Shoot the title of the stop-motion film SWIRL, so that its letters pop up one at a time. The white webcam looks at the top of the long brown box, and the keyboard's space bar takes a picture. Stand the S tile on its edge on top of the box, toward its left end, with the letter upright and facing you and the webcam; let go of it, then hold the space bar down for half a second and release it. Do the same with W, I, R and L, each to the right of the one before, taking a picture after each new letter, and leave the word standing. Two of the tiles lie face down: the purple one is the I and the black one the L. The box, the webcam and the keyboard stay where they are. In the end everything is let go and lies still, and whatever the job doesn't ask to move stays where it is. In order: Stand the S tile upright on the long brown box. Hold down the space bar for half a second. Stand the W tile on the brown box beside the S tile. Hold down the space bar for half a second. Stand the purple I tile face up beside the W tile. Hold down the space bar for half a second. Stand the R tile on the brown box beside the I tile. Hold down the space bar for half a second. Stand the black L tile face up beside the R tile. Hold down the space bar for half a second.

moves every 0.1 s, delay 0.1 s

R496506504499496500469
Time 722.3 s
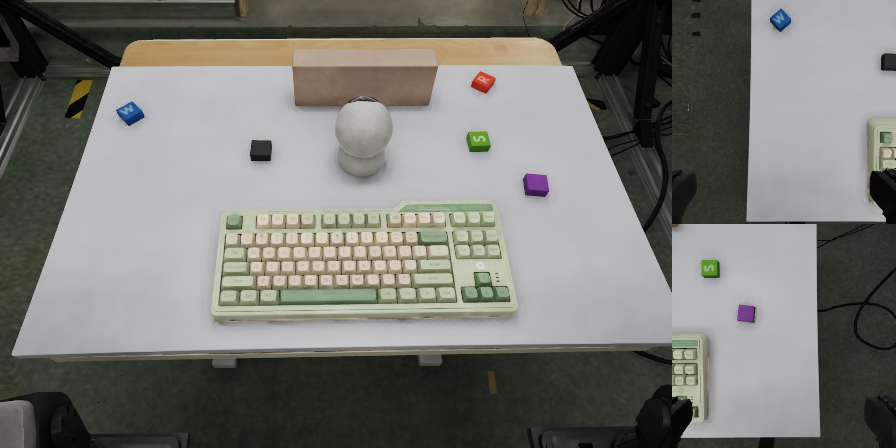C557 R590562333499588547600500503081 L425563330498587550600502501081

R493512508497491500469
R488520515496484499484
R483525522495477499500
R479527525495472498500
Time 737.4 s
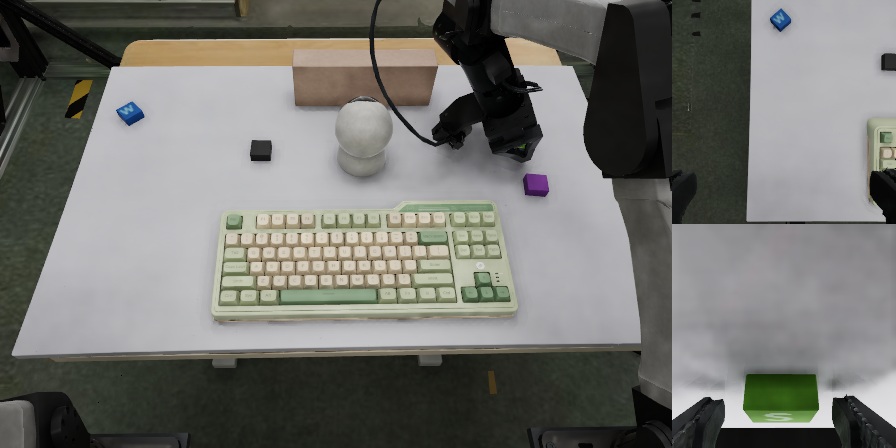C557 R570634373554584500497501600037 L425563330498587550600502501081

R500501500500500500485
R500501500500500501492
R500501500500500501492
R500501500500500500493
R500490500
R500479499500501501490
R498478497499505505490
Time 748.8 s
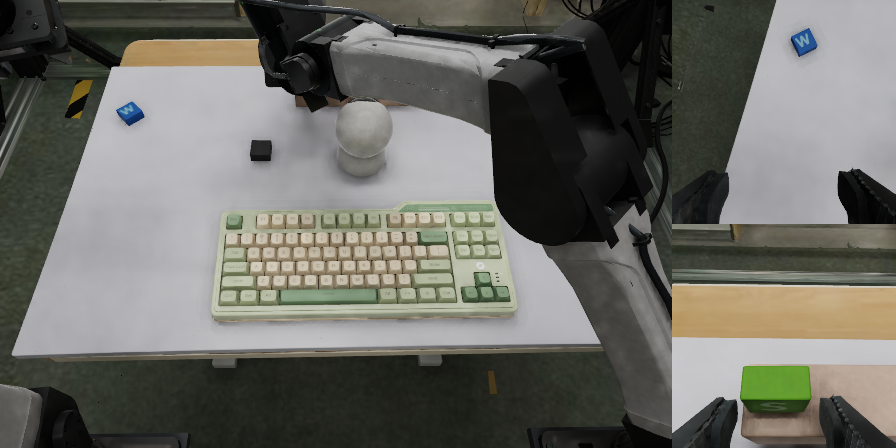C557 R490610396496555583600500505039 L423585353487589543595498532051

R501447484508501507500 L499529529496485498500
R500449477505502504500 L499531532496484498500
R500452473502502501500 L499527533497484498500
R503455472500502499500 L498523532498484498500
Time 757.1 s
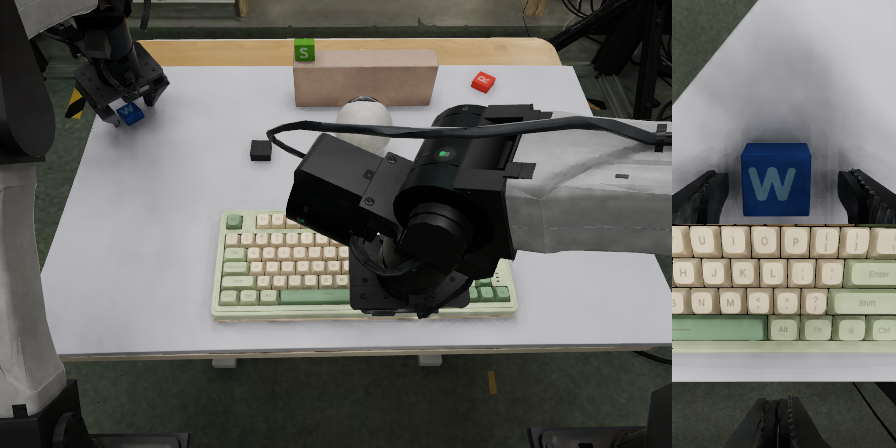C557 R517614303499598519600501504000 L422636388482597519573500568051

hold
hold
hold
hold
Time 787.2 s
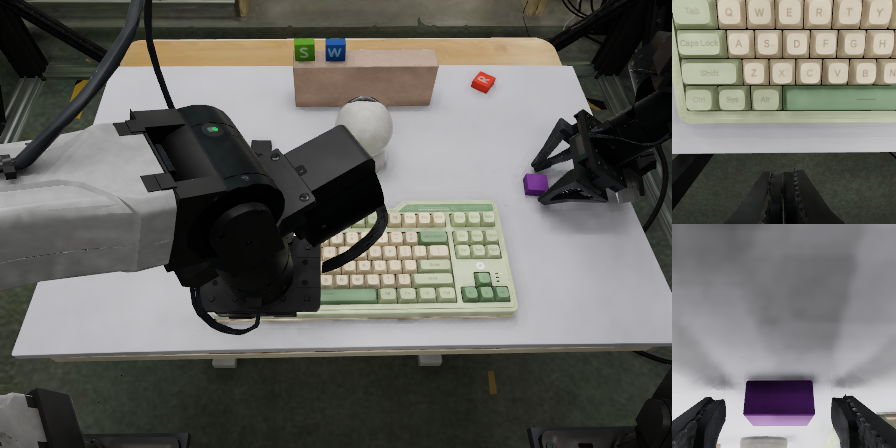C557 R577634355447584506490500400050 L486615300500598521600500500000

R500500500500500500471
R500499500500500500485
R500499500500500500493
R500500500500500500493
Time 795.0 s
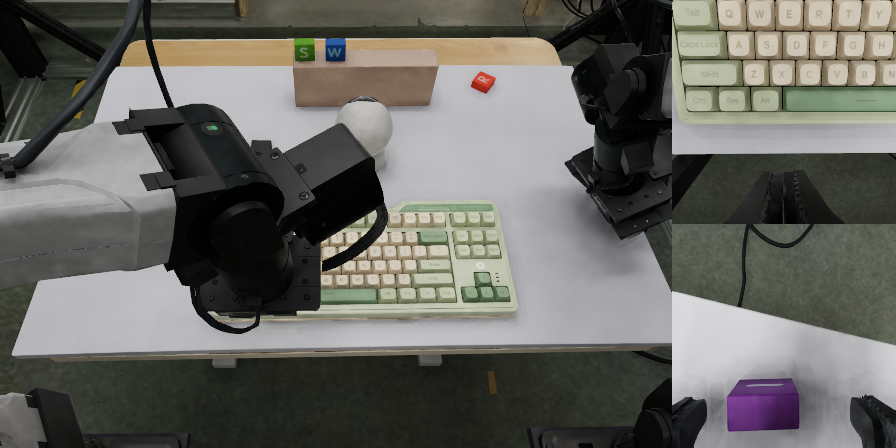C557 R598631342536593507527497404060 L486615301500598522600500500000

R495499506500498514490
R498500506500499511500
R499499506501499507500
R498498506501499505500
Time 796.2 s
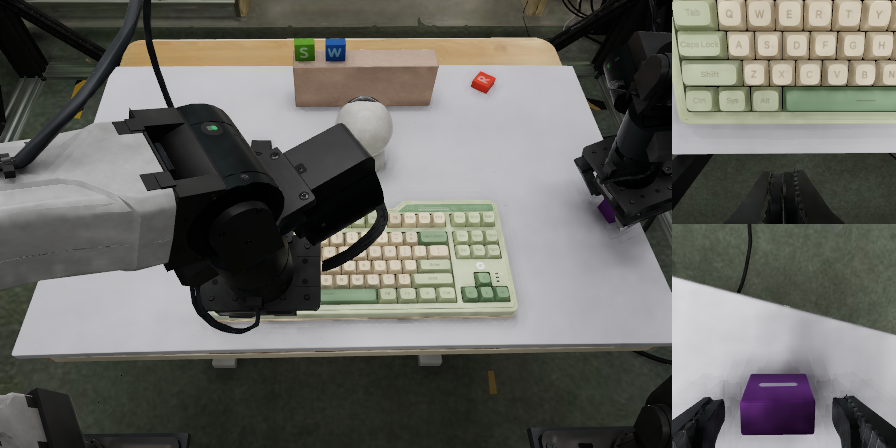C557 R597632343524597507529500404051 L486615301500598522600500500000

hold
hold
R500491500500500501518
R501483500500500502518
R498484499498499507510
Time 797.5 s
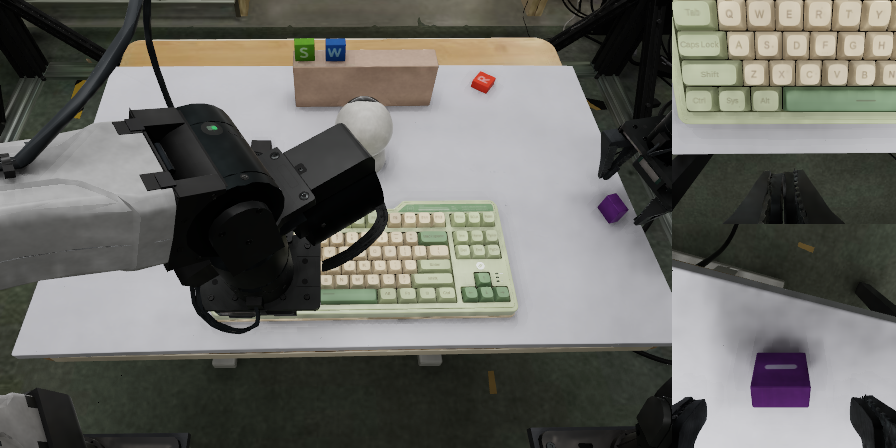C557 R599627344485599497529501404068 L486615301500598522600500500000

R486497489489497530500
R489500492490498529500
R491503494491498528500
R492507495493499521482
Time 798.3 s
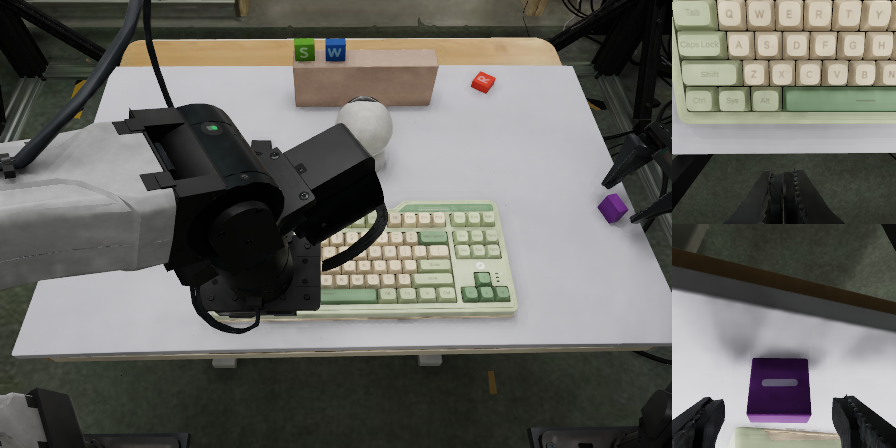C557 R601630345453587488530503405051 L486615301500598522600500500000

R498507496496501506500
R498507496495501506500
R496505496496501505500
R494503495496500504500
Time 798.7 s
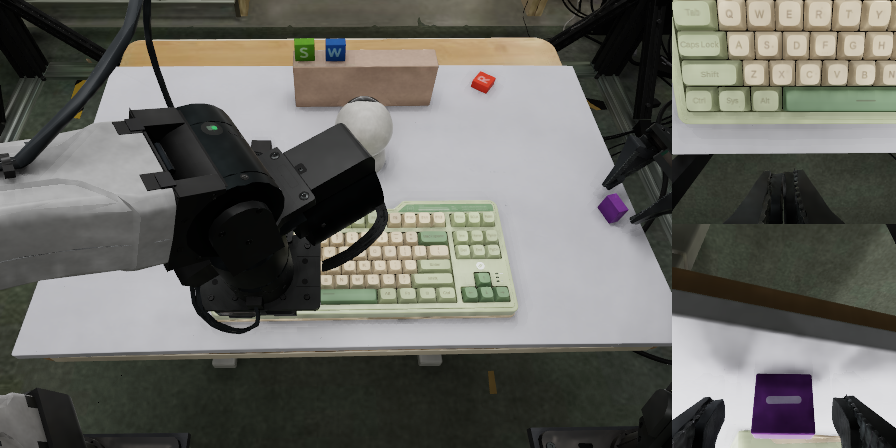C557 R602632346451586488529503404051 L486615301500598522600500500000

R493501494496500504500
R494501494496500504500
R494501495496500504500
R494501495496500504500
R494501495497500503500
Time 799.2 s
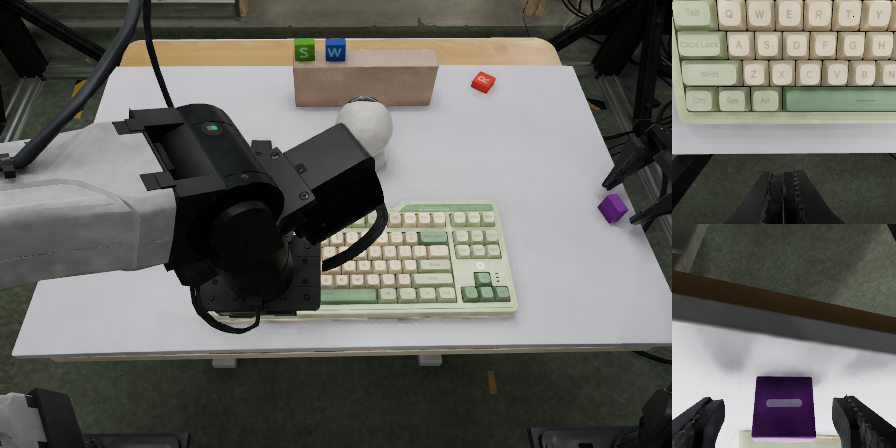C557 R602632345450586487529502404051 L486615301500598522600500500000

R495501496498500502500
R497500497
R498501498
R498501498
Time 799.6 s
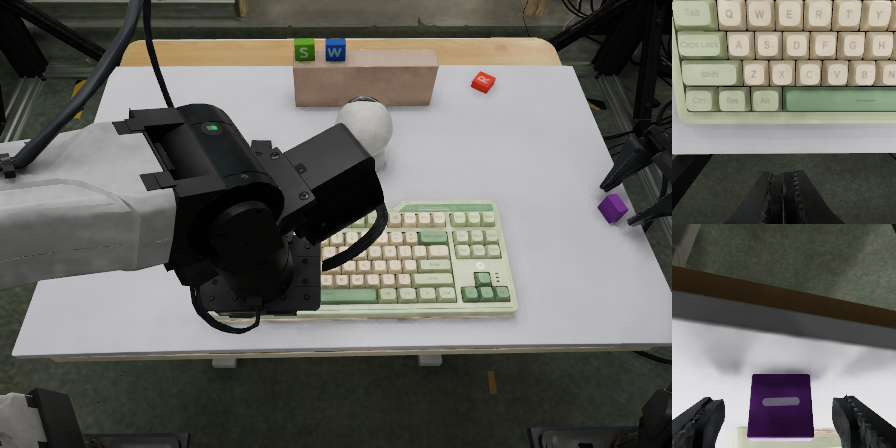C557 R601632345449585486529501404051 L486615301500598522600500500000

R499501498
R499501498
R499501498
R499501498
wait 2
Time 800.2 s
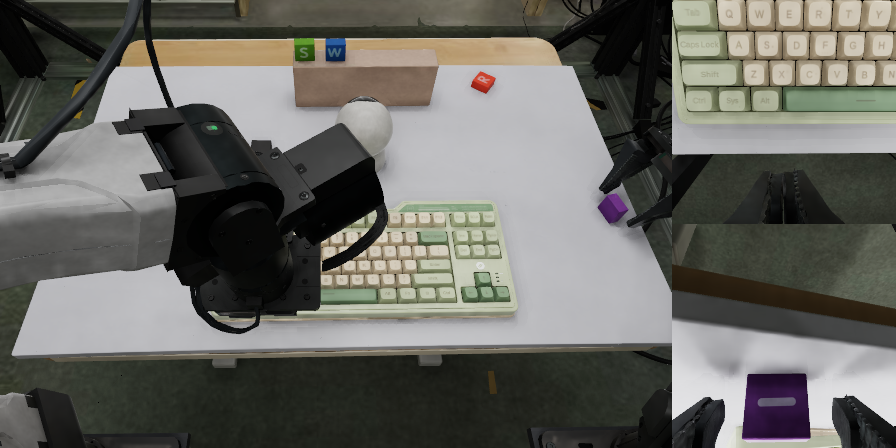C557 R601632344448584485529500404051 L486615301500598522600500500000

hold
hold
R501500501500500500471
R501500501500500500471
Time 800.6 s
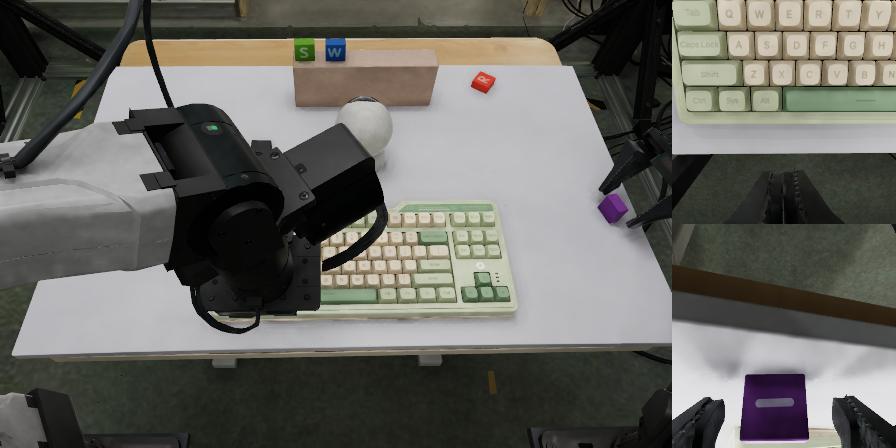C557 R601632344448584485529500404037 L486615301500598522600500500000

R501500501500500500485
R500500501500500500492
R500500501500500500492
R501500501500500500493
R501488501
R501477501
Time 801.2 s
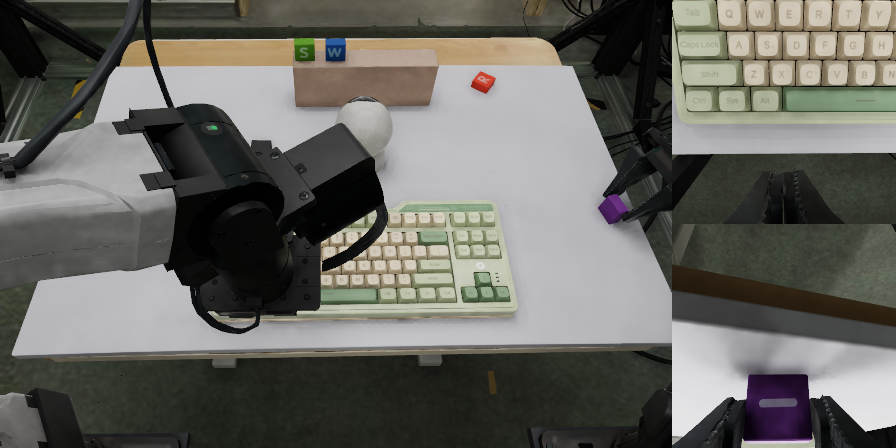C557 R601632344448584485529500404029 L486615301500598522600500500000

R503478503503499493490
R506482503505498486490
R508486501508497479490
R507488502510496474490
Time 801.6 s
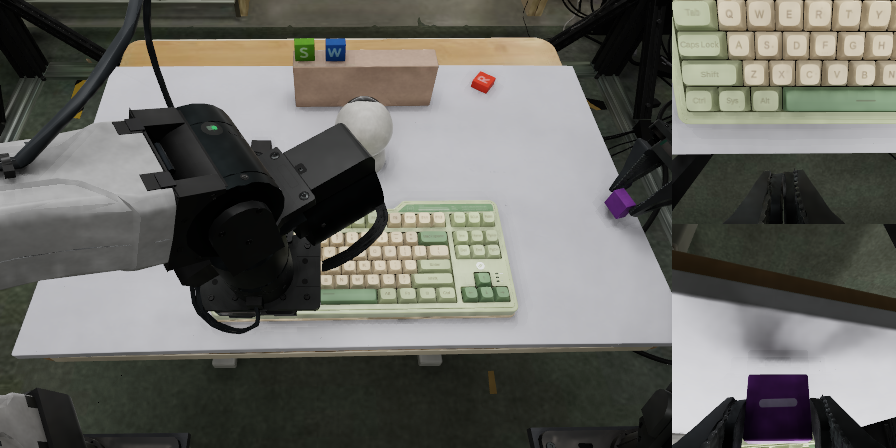C557 R602628344455588485531500405029 L486615301500598522600500500000

R508491503511496472490
R510493505513497471490
R511495505514498470490
R512494506515499469490
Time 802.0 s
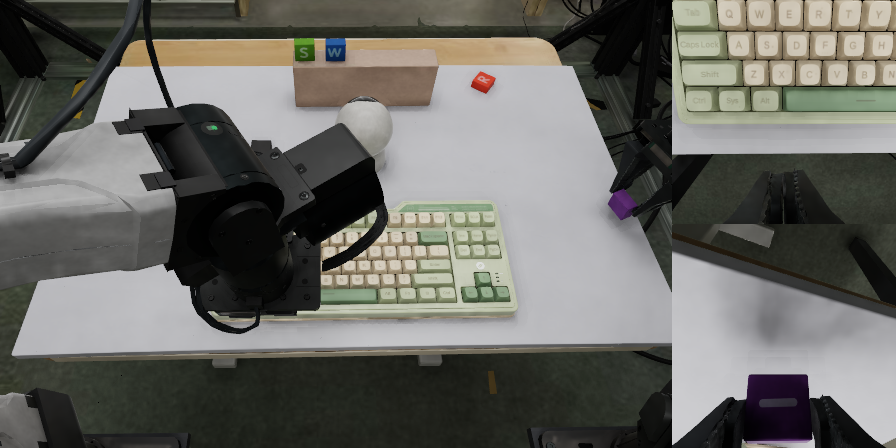C557 R600626341477597490537499407029 L486615301500598522600500500000

R512493508516499469490
R513493510517499469490
R514492509518499470490
R514491509519500470490
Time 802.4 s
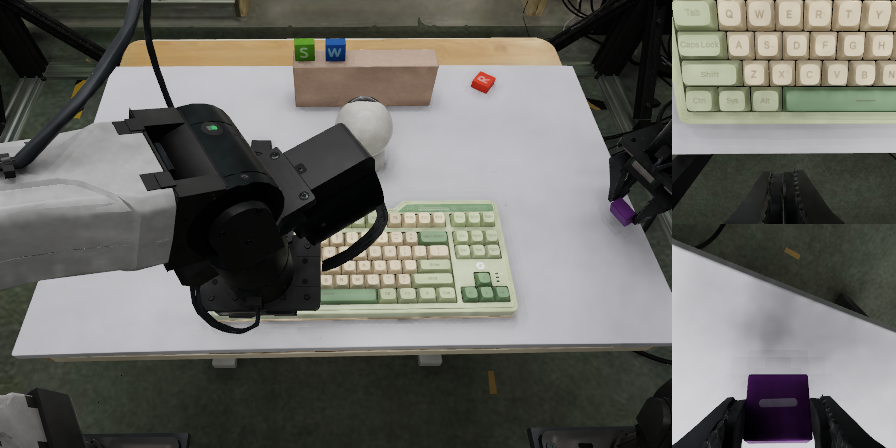C557 R599626339502600498543498410029 L486615301500598522600500500000

R513490510520500470490
R513488510521500470490
R512488510522500471490
R512486509523501471490
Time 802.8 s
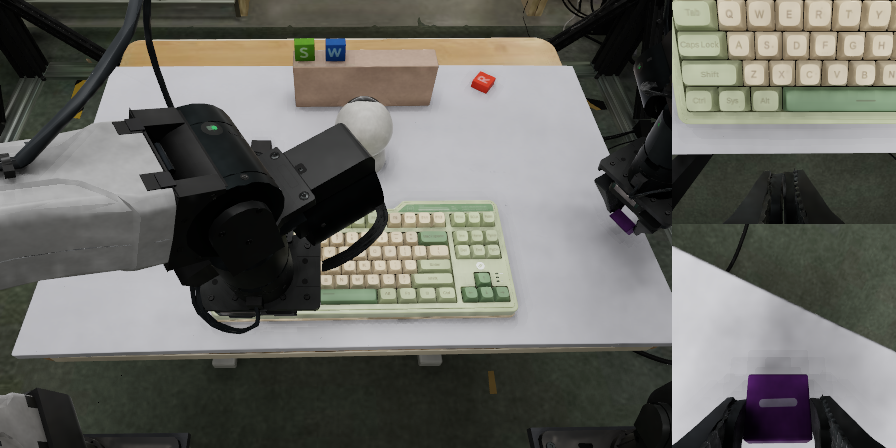C557 R598627335526596510547496412029 L486615301500598522600500500000

R512485509524501471490
R511484508525501471490
R510484506526501472490
R509483504527502472490
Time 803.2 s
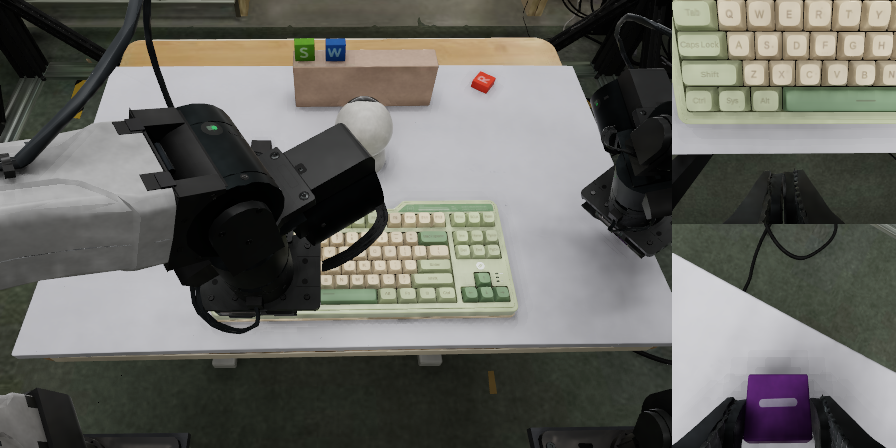C557 R597628331547585523552495415029 L486615301500598522600500500000

R508482500528503473490
R507482498528504475490
R507481500526505481490
R507483503522505486490
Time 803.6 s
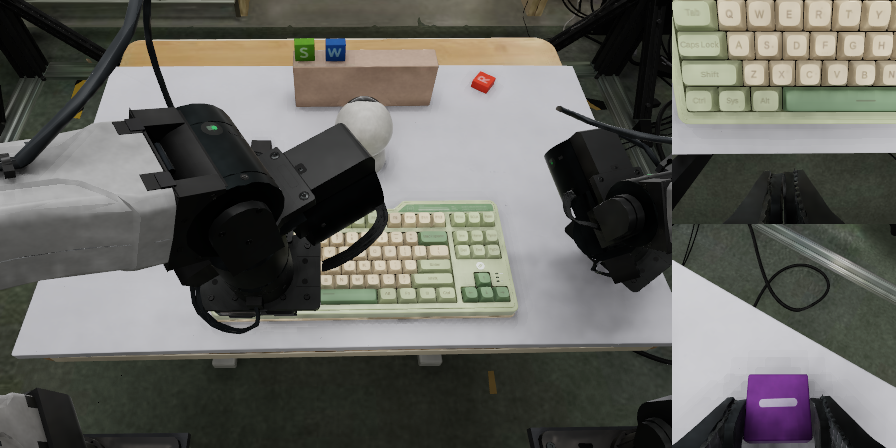C557 R596629325563569536555493416029 L486615301500598522600500500000

R506486505518504490490
R504490504515503492490
R503493502512503494490
R502495502511503494490
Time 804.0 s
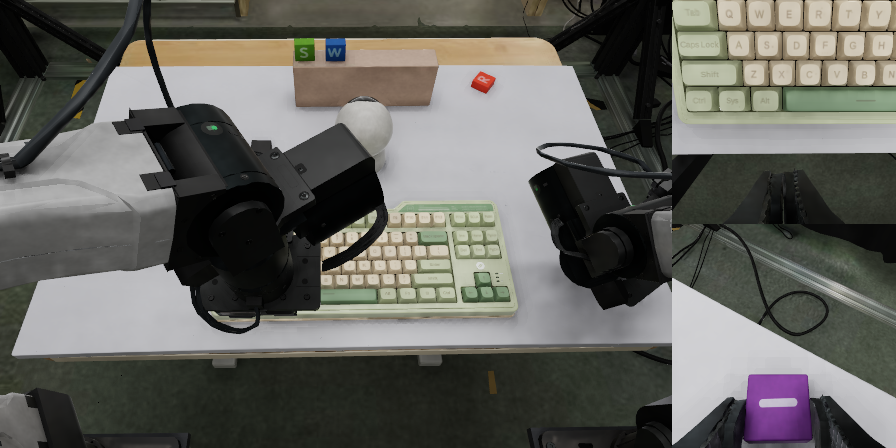C557 R597629324568561540554495416029 L486615301500598522600500500000

R502496501510503495490
R502497500509502495490
R502496501509502495490
R502494503509502496490
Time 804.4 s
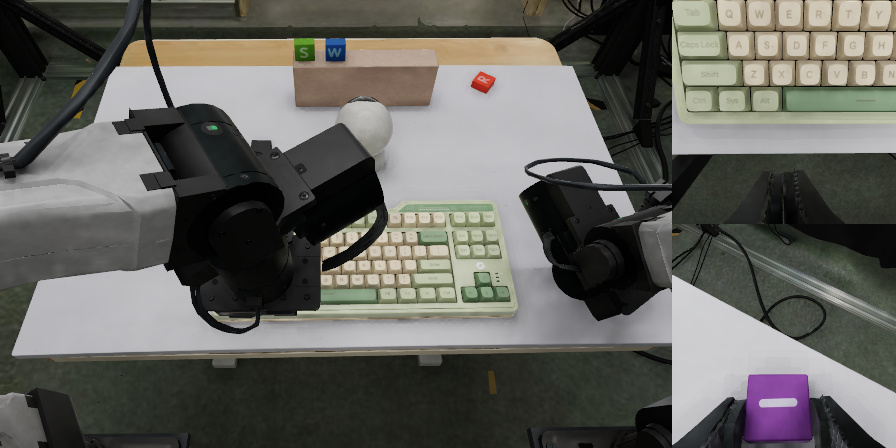C557 R597631323570559540554494416029 L486615301500598522600500500000

R502492505509502497490
R503491505509502497490
R503491505509502497490
R503491505509502497490
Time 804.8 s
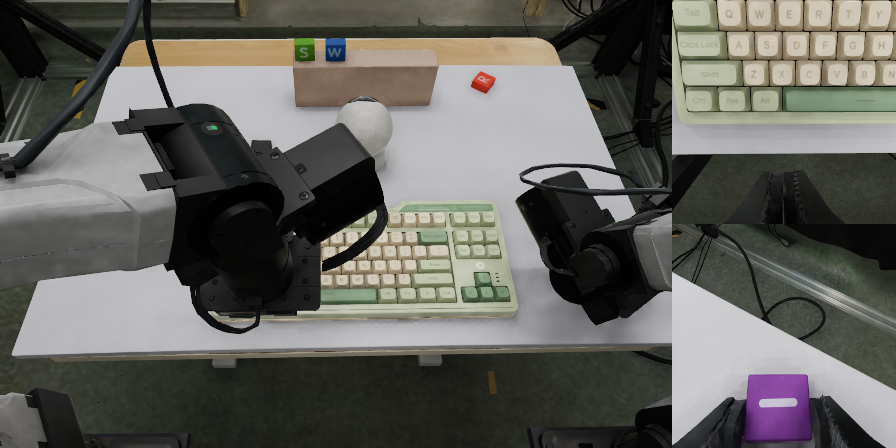C557 R597631323570558541553494416029 L486615301500598522600500500000

R502492505508502498490
R501493504506501499490
R500495502504501499490
R500497501
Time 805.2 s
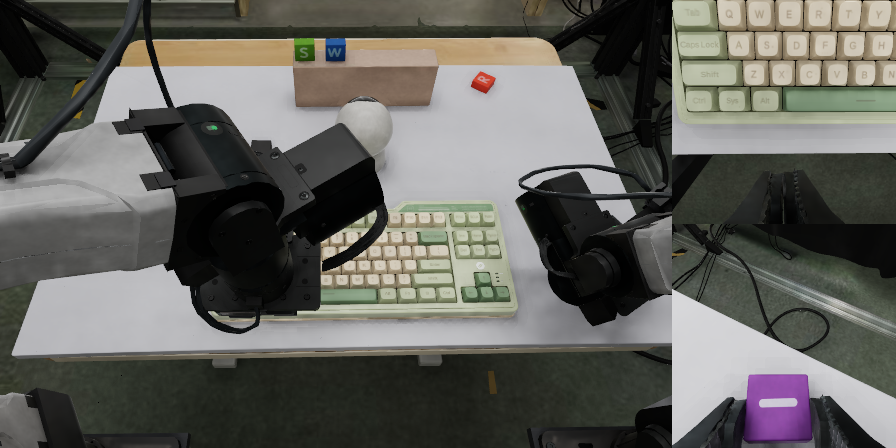C557 R597629324572554543552499415029 L486615301500598522600500500000

hold
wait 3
R500505499
R500510499
R499513499
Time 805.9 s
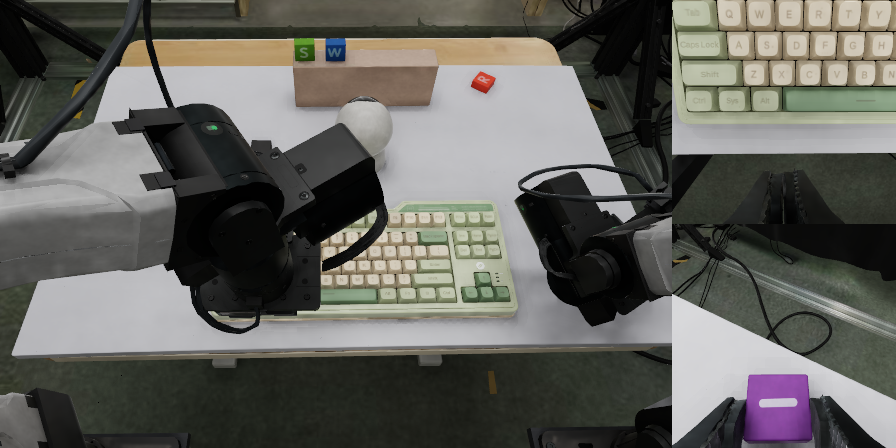C557 R597629324572553544552500415029 L486615301500598522600500500000

R499514500
R499510501
R499506500
R499504499
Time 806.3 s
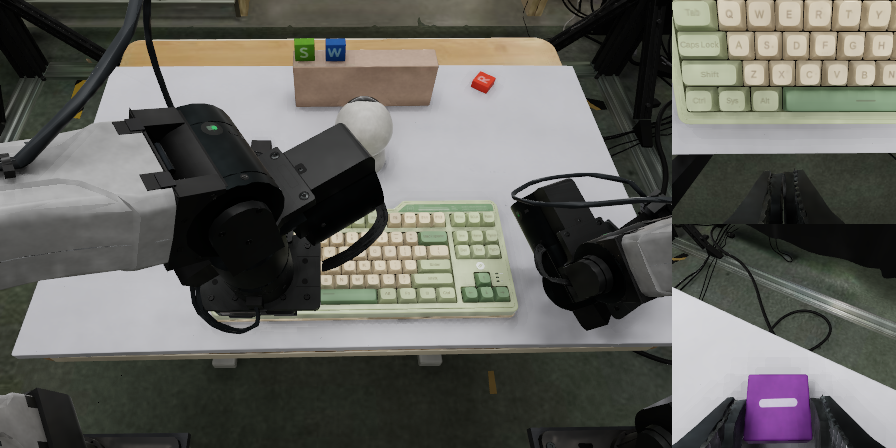C557 R597632324573553544552500414029 L486615301500598522600500500000

R500504499
R500504499498500500522
R500504499498500500522
R500504498498500499515
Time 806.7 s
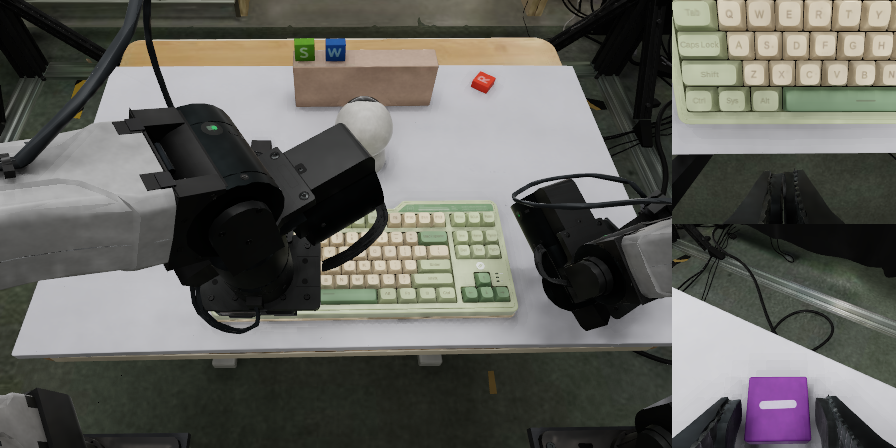C557 R597632324573553544552500414050 L486615301500598522600500500000

R500503499
R500502499
hold
R494491497
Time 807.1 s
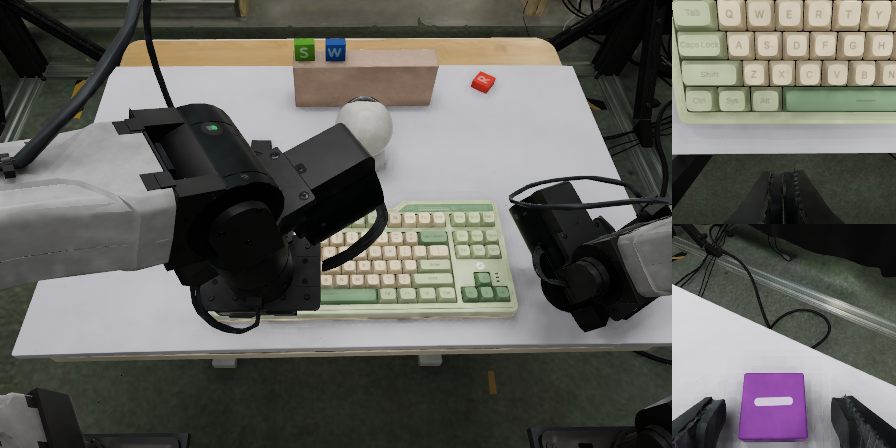C557 R597633323573553543552499414050 L486615301500598522600500500000

R490481494
R487475490496498501500
R489471487493498502500
R492481487489494505500
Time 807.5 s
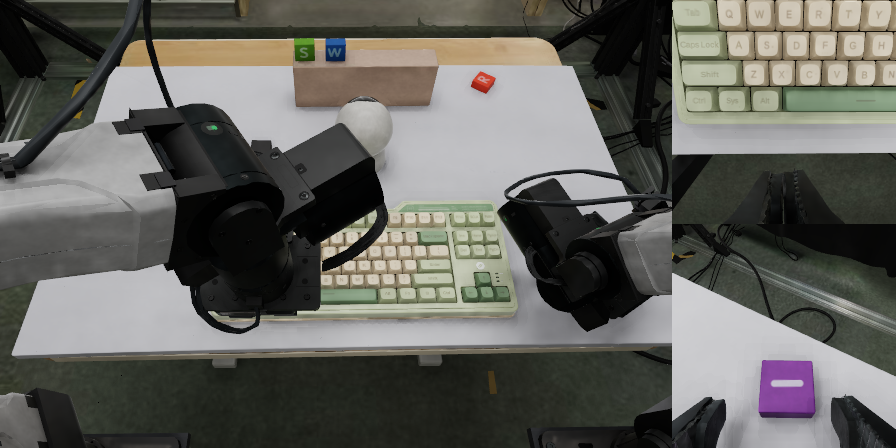C557 R593627323571554546554501416050 L486615301500598522600500500000

R493491490485489509500
R495499494483484513500
R495502497482481515500
R496505498480478516500
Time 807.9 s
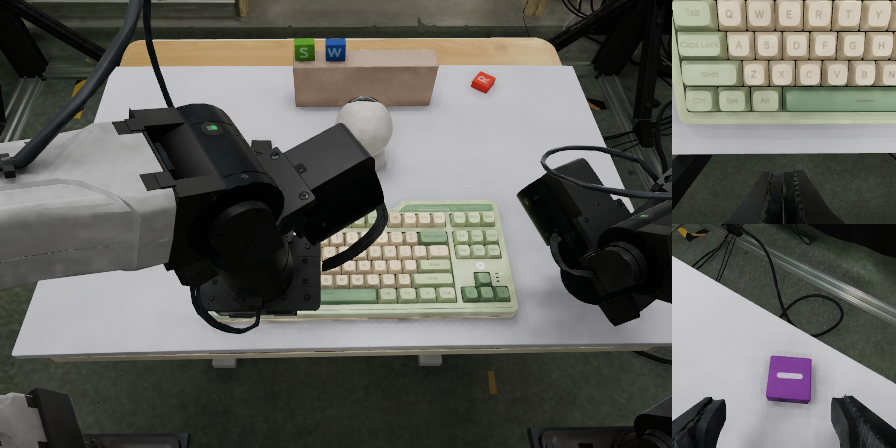C557 R592622322560564547562500421050 L486615301500598522600500500000

R493508499479475516500
R491509501480473516500
R488506503481471516500
R486501507483471516500
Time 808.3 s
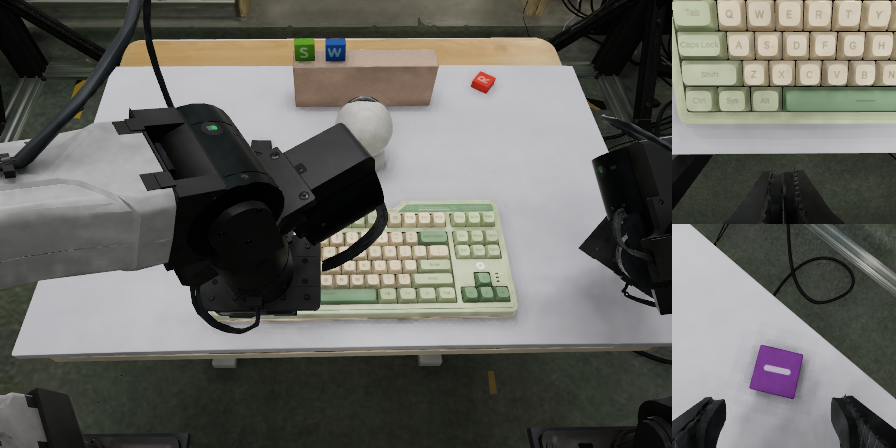C557 R595625320543580541574495433050 L486615301500598522600500500000

R485496510485471517500
R486495511486471516500
R486497508485471515500
R487496506485471515500
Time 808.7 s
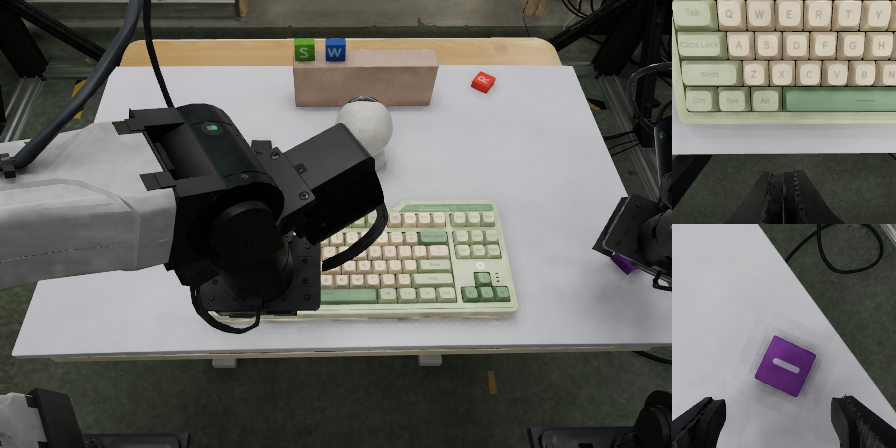C557 R595624322524591534586496450050 L486615301500598522600500500000

R487495506485472514500
R489494504485473513500
R489494501484473512500
R491494498483474511500
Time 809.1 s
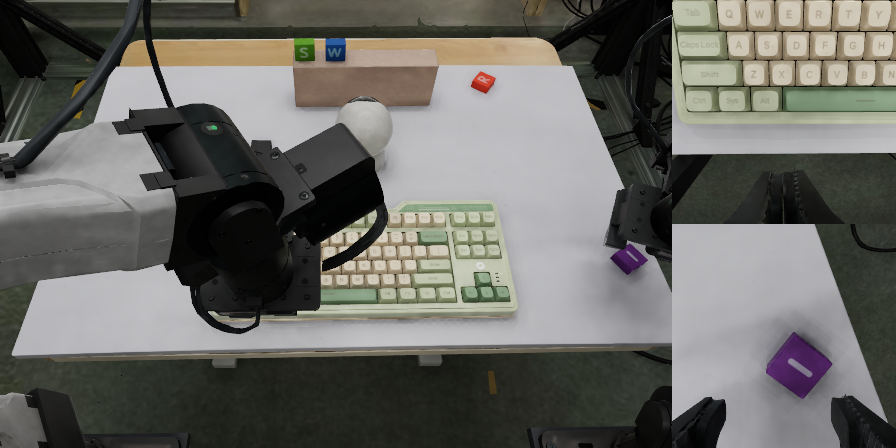C557 R594624324509598520595498470050 L486615301500598522600500500000

R493493497482474510500
R494492495481475509500
R495492494481476509500
R496491493481477508500
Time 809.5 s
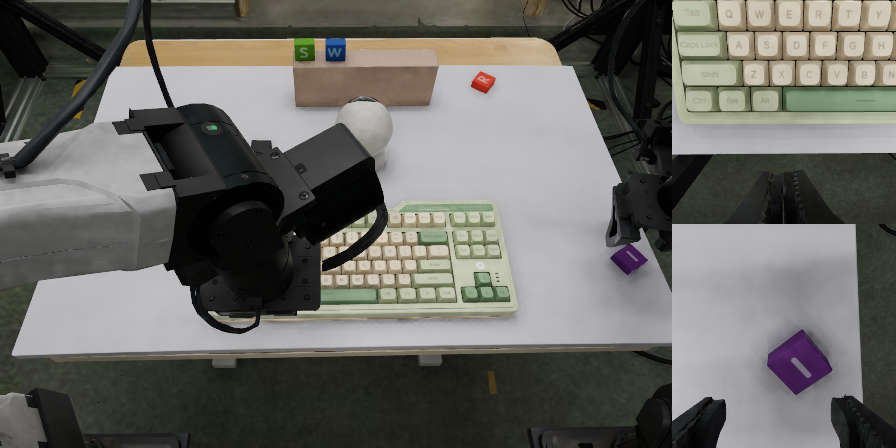C557 R595623326502600502600498492050 L486615301500598522600500500000

R496491491480477507500
R498491490479478505500
R499490490478478503500
R502489489478478500500
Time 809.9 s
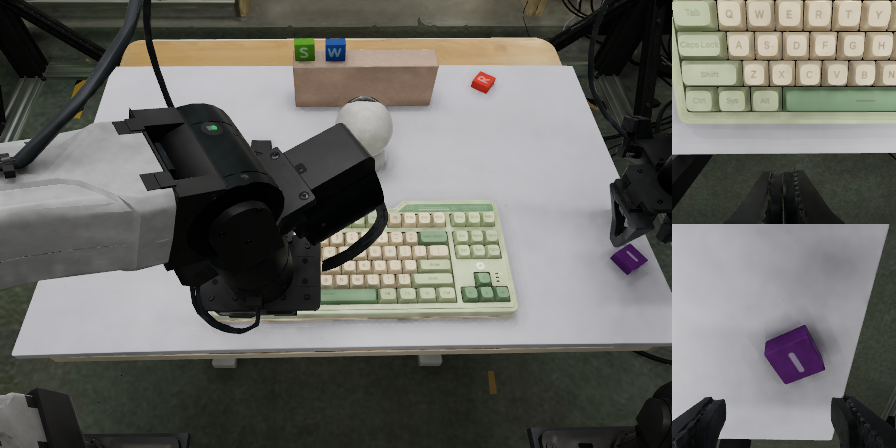C557 R596623326502599483599500511050 L486615301500598522600500500000

R503488489477478498500
R504488489478479497500
R504488491478479496500
R502490492479479496500
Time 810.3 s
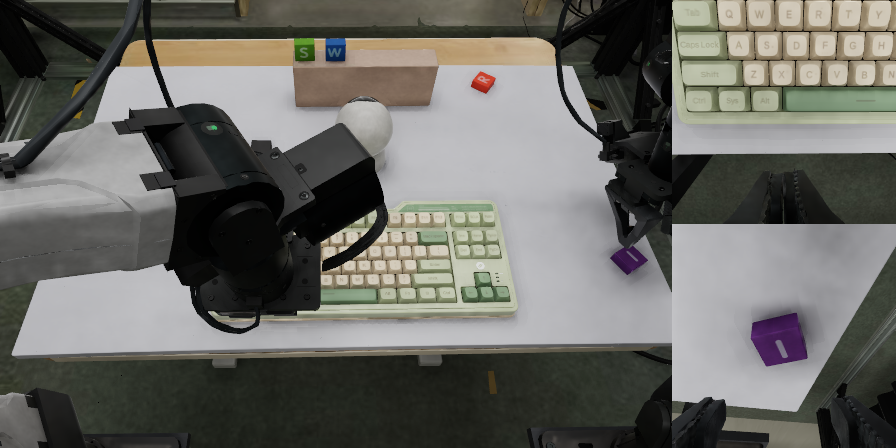C557 R597622327513593466595498531050 L486615301500598522600500500000

R501490494480480496500
R499493495484485498500
R498495495488489500500
R496496496491493501500
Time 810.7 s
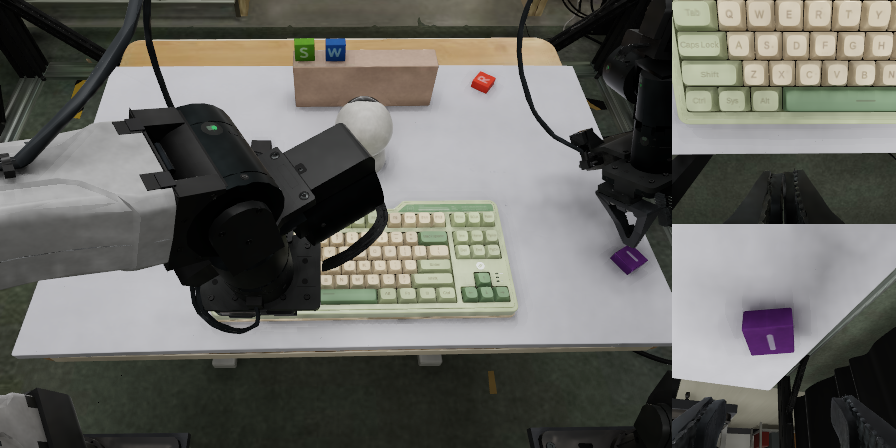C557 R597622328526587458588497547050 L486615301500598522600500500000

R495497497492494502500
R495497497493496503500
R495496495494497503500
R496495493494499503500
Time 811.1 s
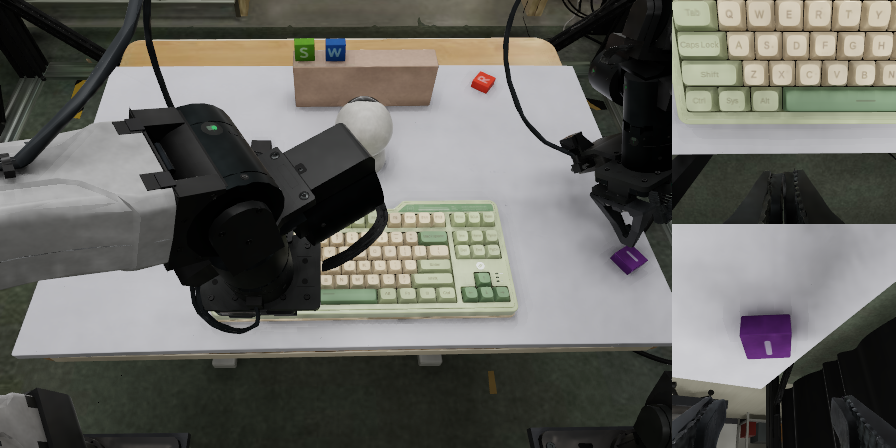C557 R597623329529585457586497551050 L486615301500598522600500500000

R496494493495499503500
R496494493495499504500
R496495493495499504500
R496496494496500504500
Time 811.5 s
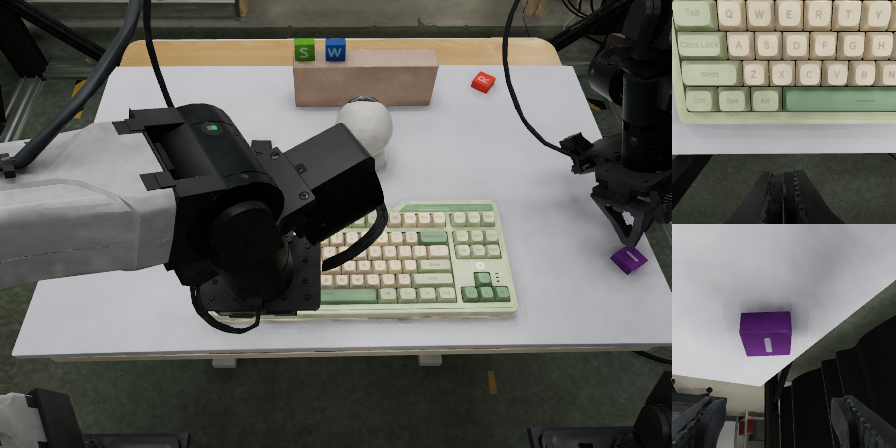C557 R597622329529585456586498552050 L486615301500598522600500500000

R496498495497500503500
R497499497498501502500
R498500498
hold
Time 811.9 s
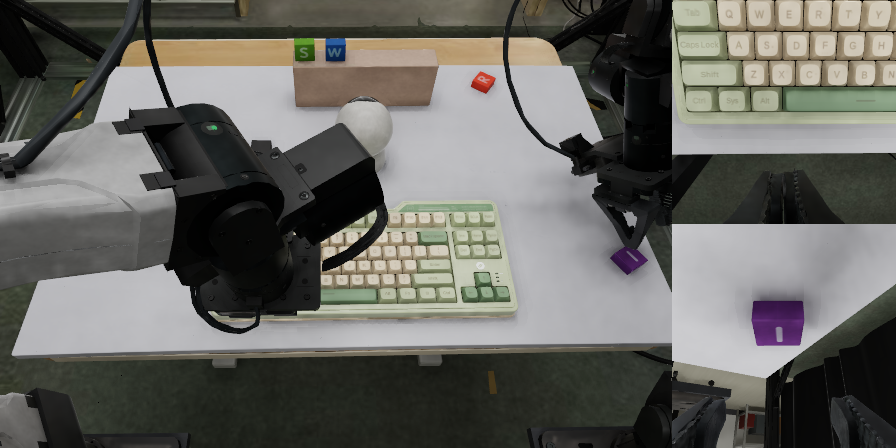C557 R596622327527584453586501552050 L486615301500598522600500500000

hold
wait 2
R502510500
R503519499
R503525498
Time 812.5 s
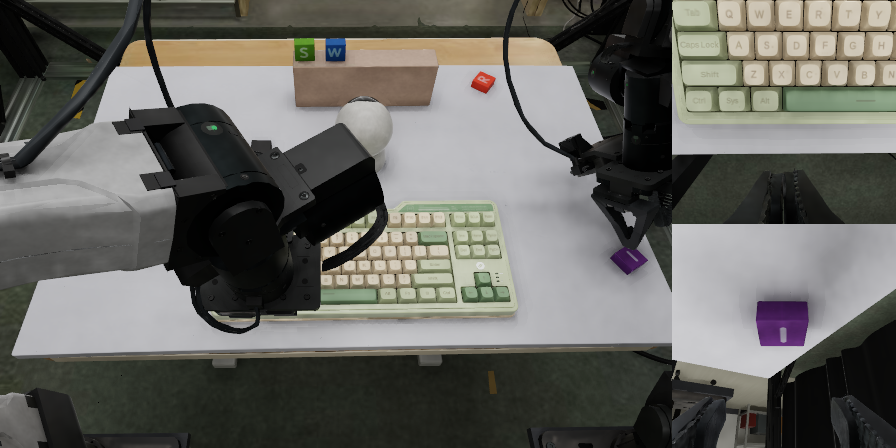C557 R596622327527584453586502551050 L486615301500598522600500500000

R503526499
R503523502503499500500
R503519504504499500500
R503517503504499500500
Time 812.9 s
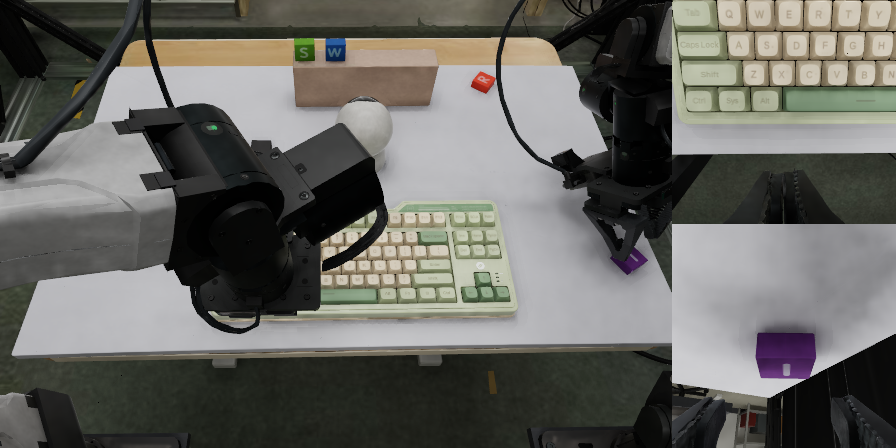C557 R596629327527584453585502552050 L486615301500598522600500500000

R504516503503500500500
R504513502
R504513499
R503512496500500499500
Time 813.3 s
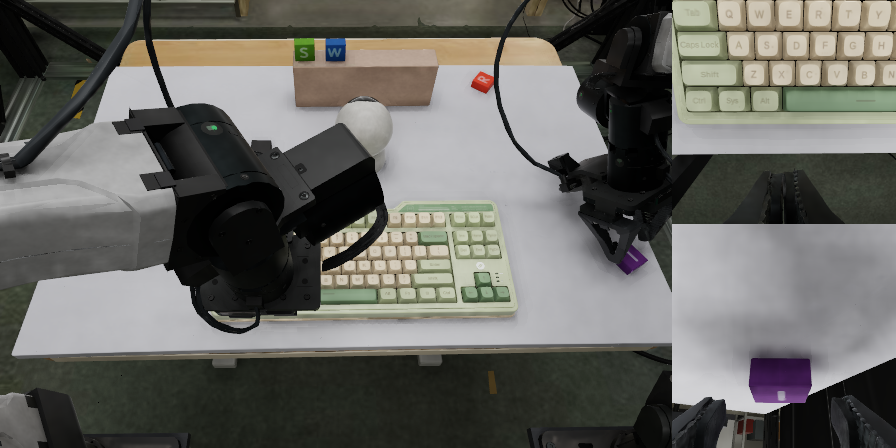C557 R596631327527585455585501552050 L486615301500598522600500500000

R503511494
R503509496
R503507498
R503506499
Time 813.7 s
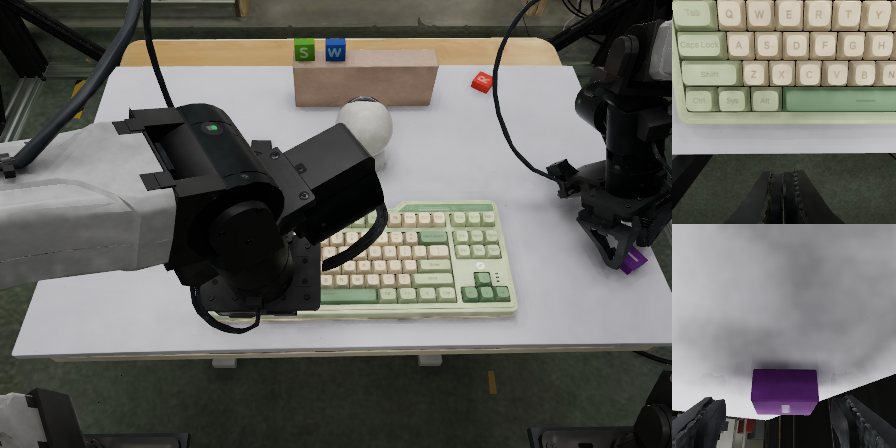C557 R596633326526585454585502552050 L486615301500598522600500500000

R503505499
R503504499
R503502500
R503501500
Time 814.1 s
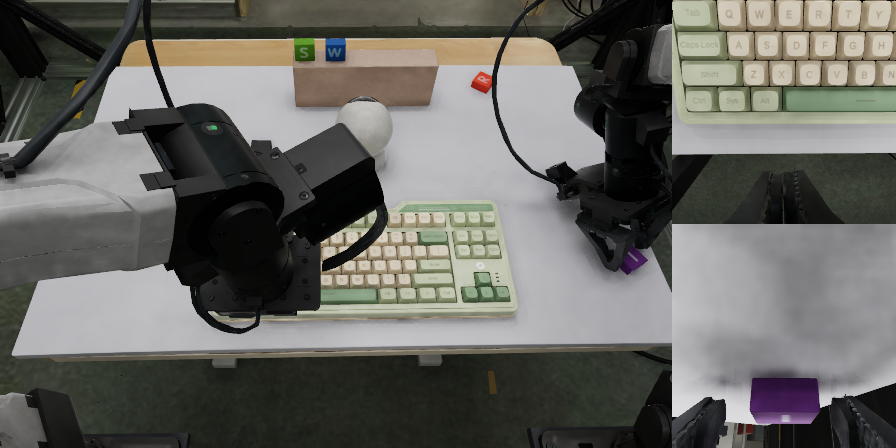C557 R596634326527585454585501552050 L486615301500598522600500500000

hold
hold
hold
hold
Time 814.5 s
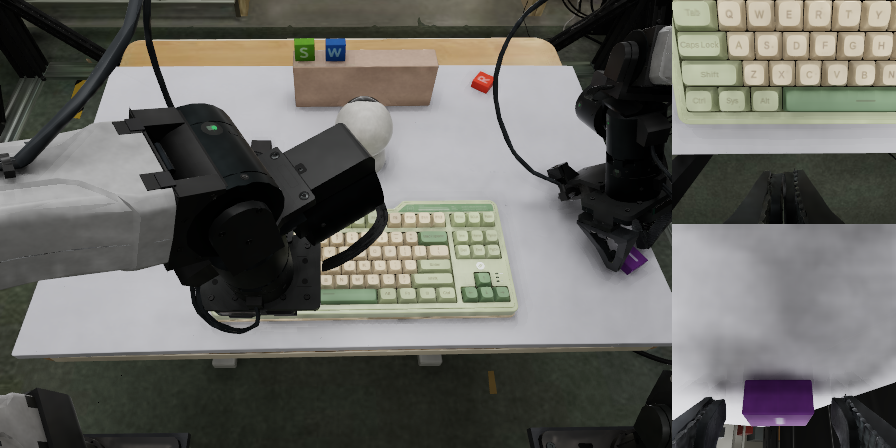C557 R597634326527585455585501552050 L486615301500598522600500500000

hold
R500500499499500500471
R499500499499501500471
R499500499499501500485
R499499500499501500493
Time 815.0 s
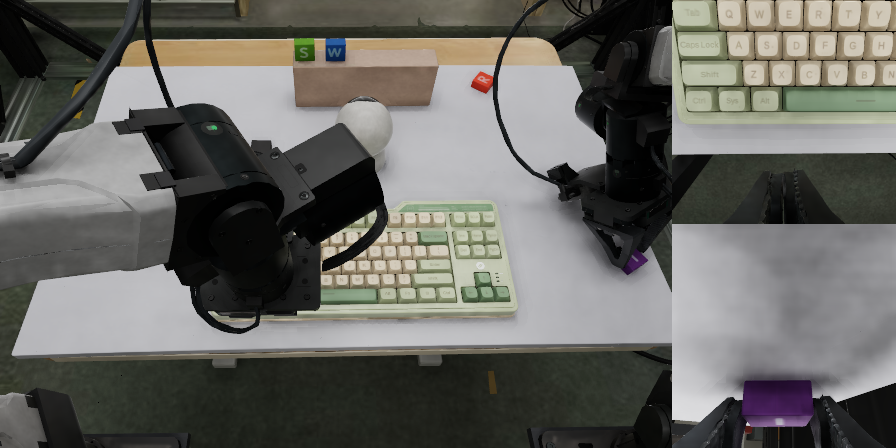C557 R597634326527585454585501552029 L486615301500598522600500500000

R499499499499501500493
R499499500500501501493
R499488501
R499477501
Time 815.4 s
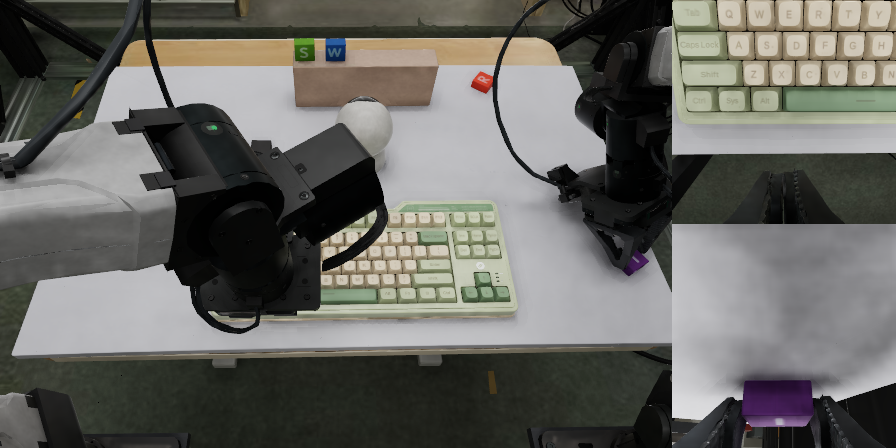C557 R597634326528584453585501552029 L486615301500598522600500500000

R491471507505504504490
R484469512509506507490
R474470519514508509490
R467471525517509510490
